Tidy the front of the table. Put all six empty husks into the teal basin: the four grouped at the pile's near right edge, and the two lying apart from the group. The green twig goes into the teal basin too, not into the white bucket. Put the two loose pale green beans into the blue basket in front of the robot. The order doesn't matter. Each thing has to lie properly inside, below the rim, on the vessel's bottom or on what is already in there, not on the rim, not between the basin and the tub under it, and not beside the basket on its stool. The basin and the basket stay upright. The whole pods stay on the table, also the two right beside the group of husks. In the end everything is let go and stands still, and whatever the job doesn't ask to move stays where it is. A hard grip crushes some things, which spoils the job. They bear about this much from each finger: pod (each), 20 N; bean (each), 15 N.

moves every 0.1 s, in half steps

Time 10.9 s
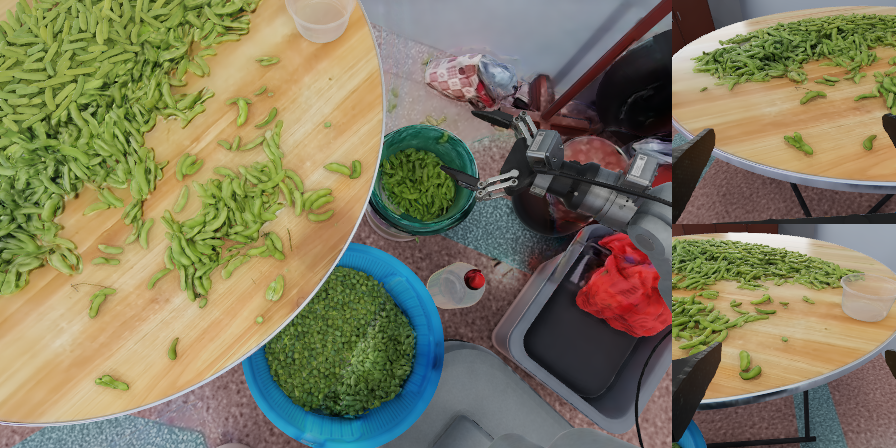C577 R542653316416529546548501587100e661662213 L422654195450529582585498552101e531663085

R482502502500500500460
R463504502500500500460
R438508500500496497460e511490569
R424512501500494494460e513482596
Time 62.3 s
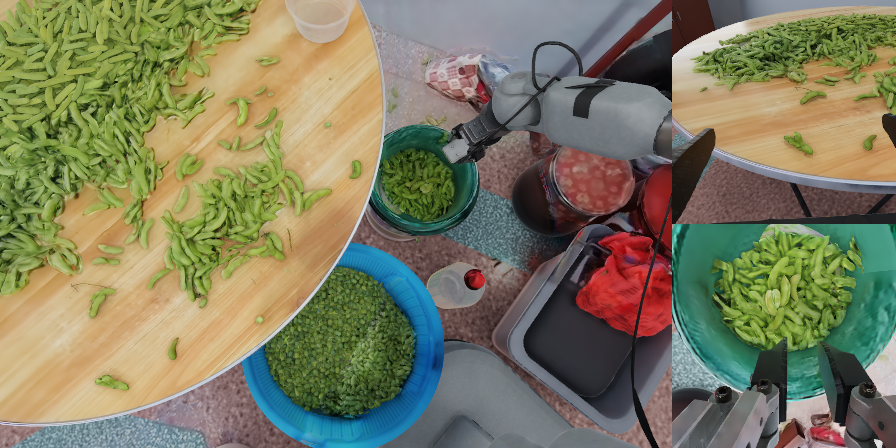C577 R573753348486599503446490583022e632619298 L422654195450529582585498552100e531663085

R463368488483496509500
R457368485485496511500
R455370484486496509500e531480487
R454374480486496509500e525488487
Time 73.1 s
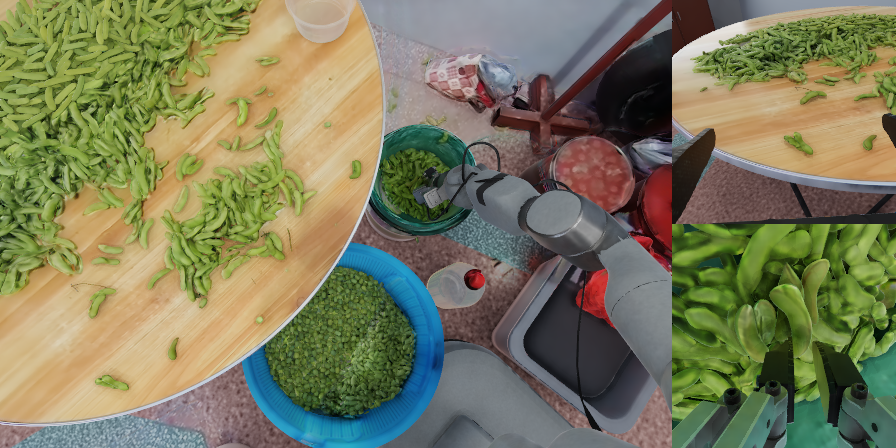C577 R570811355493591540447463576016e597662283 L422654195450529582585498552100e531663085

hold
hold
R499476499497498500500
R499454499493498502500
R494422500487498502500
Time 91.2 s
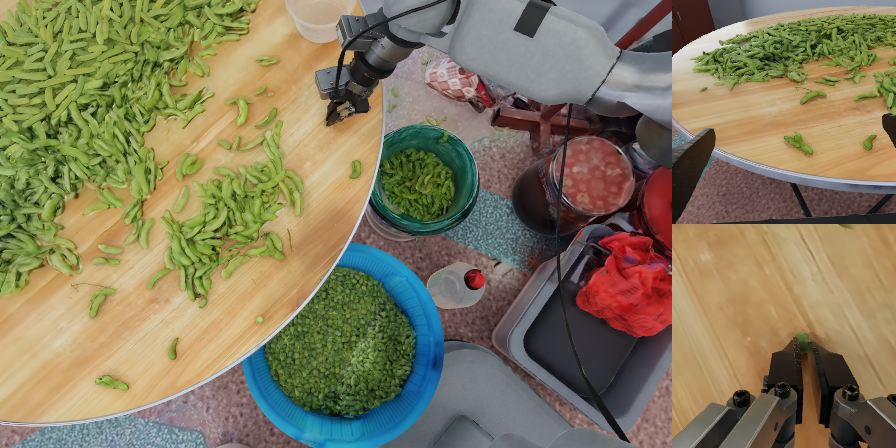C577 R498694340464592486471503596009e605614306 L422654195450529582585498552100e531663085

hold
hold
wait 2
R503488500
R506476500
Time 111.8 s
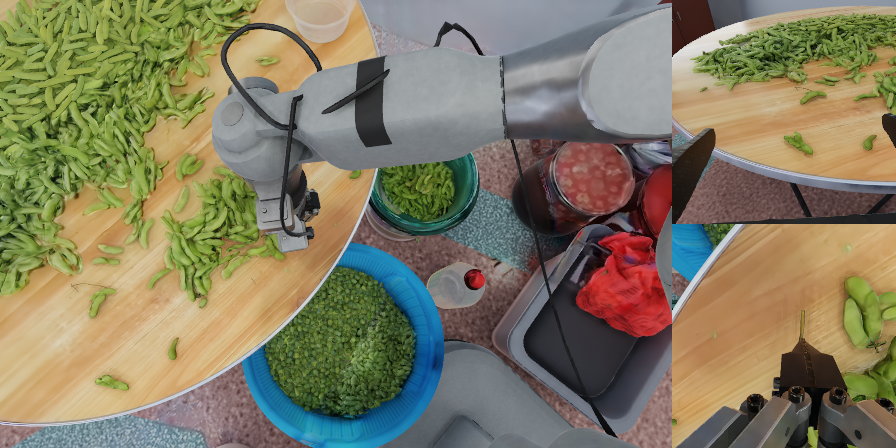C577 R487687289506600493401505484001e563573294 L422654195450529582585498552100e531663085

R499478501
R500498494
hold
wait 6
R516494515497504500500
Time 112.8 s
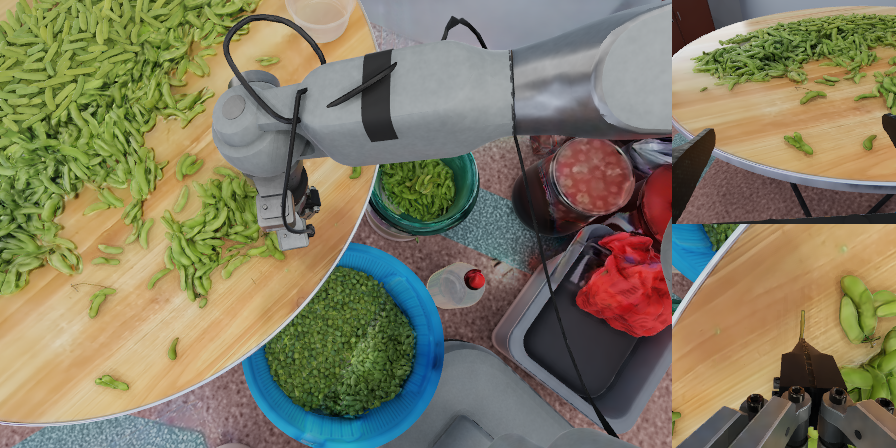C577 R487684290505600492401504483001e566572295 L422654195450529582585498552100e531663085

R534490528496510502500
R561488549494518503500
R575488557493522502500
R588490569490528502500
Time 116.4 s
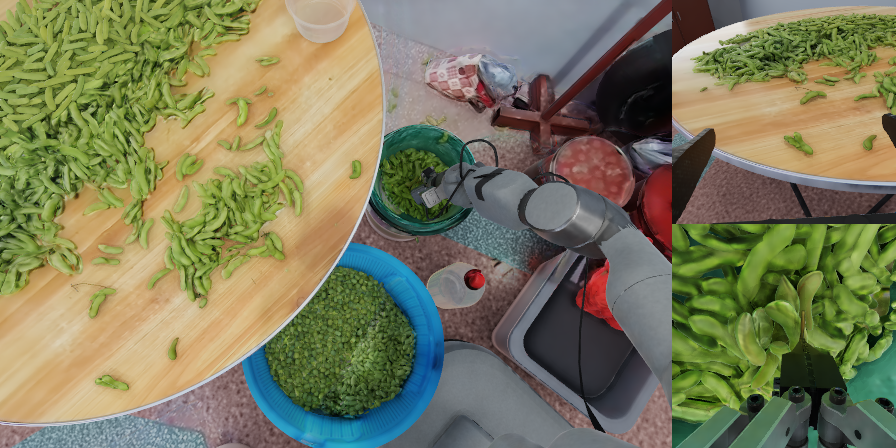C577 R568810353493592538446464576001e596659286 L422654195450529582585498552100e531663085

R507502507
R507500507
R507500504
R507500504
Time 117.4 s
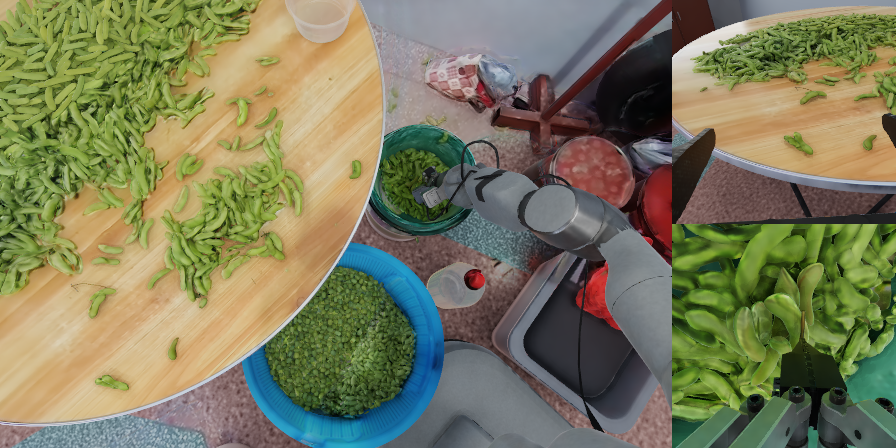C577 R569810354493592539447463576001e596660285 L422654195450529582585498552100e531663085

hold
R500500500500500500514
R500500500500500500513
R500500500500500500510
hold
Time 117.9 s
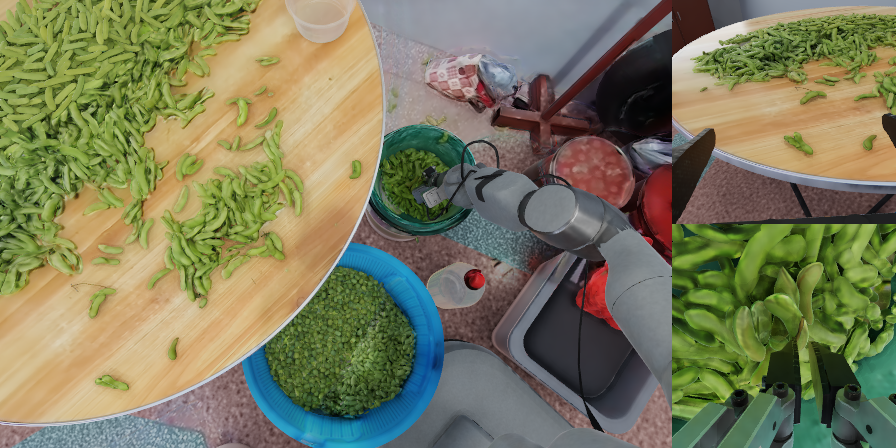C577 R569810354493592539447463576011e596660285 L422654195450529582585498552100e531663085

hold
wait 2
R499478499
R499456499
R496426499494498500500
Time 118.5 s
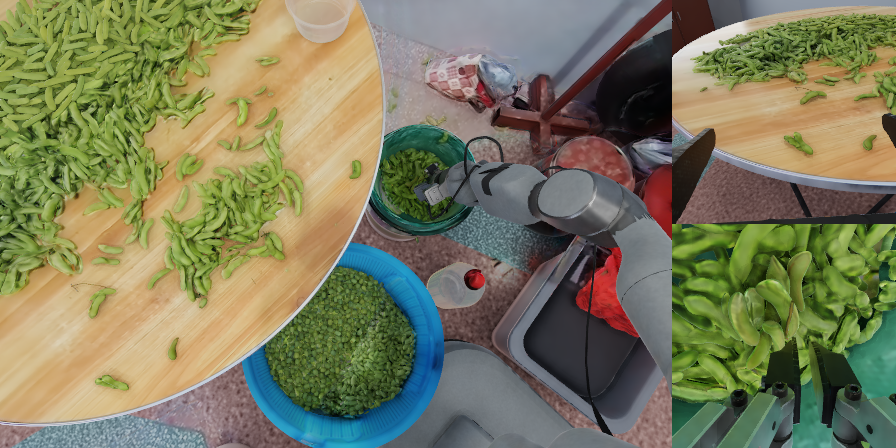C577 R570804355494592539448463577011e601652290 L422654195450529582585498552100e531663085

R491412489487496502500
R489394488480496504500
R492384485476494505500
R488378486469494507500e572408525
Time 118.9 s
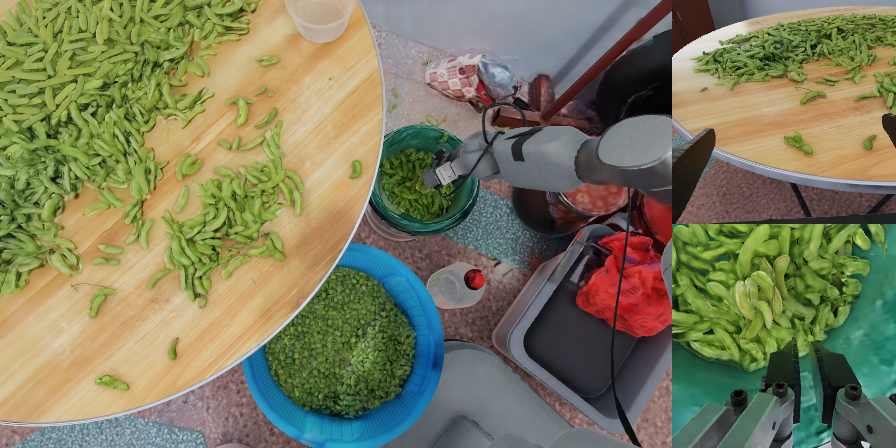C577 R570783352491597524446475581011e612632300 L422654195450529582585498552100e531663085

R491378483464496507500e564426512
R487380491462498512500
R488386495461496510500
R496412499469498507500
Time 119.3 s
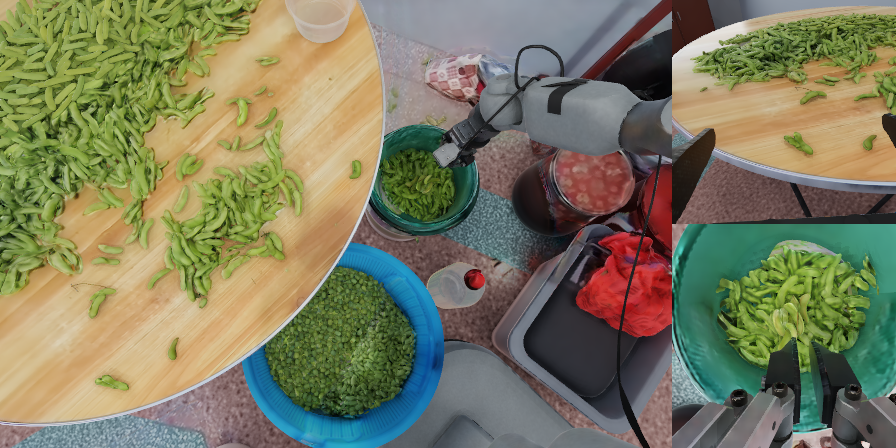C577 R569761346485599495445496583011e620621302 L422654195450529582585498552100e531663085

R498430509478498507500
R503456503483498504500
R502470510490500502500
R497486503
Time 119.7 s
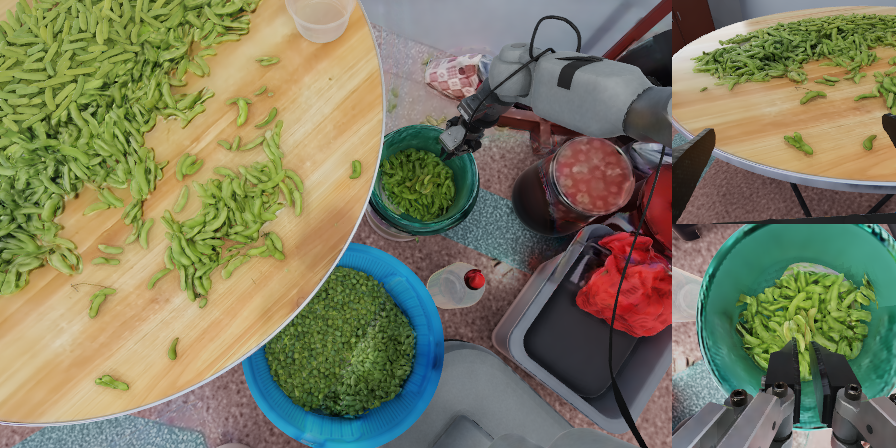C577 R569753346483597484444504583011e620620302 L422654195450529582585498552100e531663085

R499494504
hold
hold
hold
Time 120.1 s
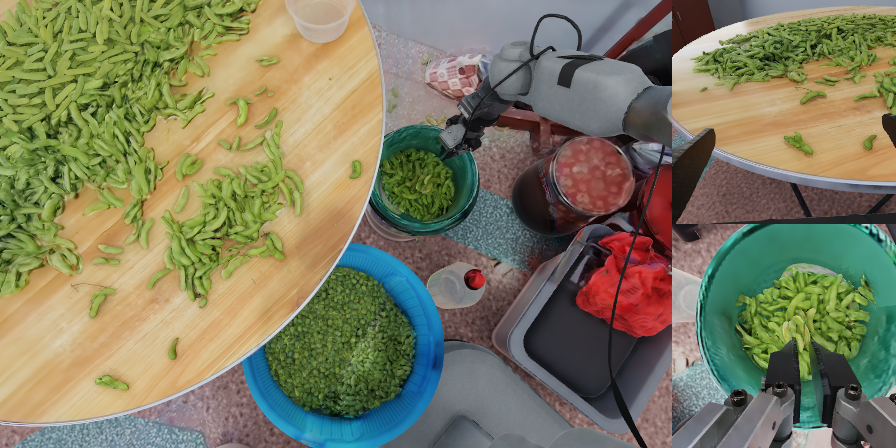C577 R568752347482597484444504583011e619620302 L422654195450529582585498552100e531663085

hold
hold
hold
hold
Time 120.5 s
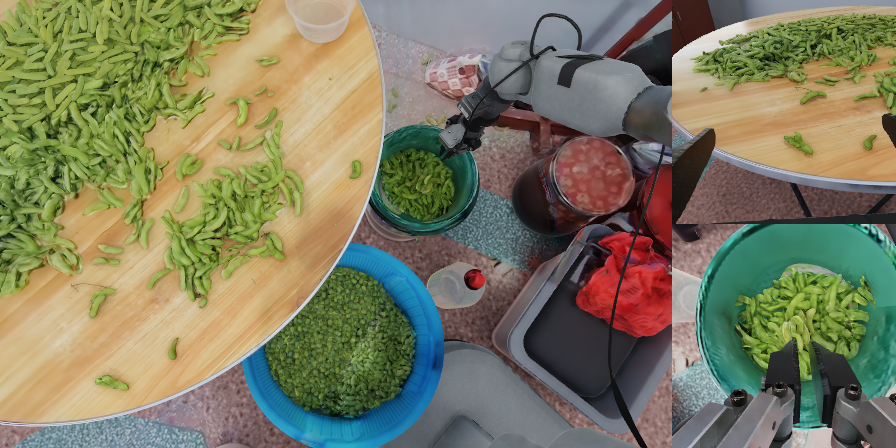C577 R568752347482597484444504583011e619620302 L422654195450529582585498552100e531663085

hold
hold
hold
hold
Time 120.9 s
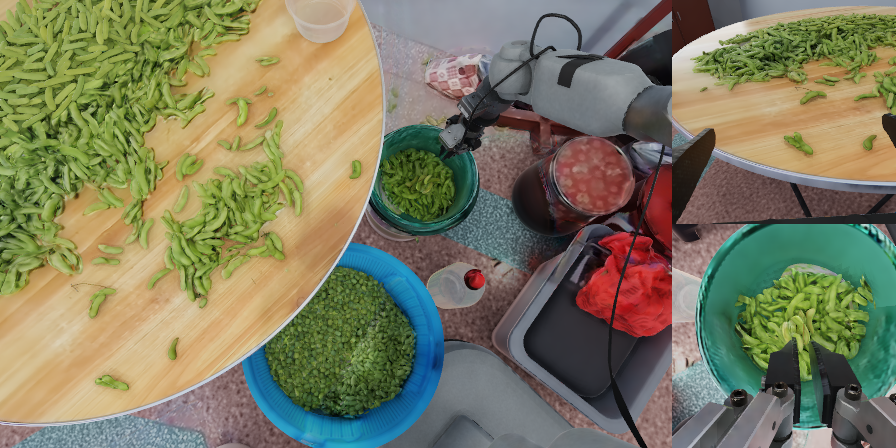C577 R568752347482597484444504583011e619620302 L422654195450529582585498552100e531663085

done
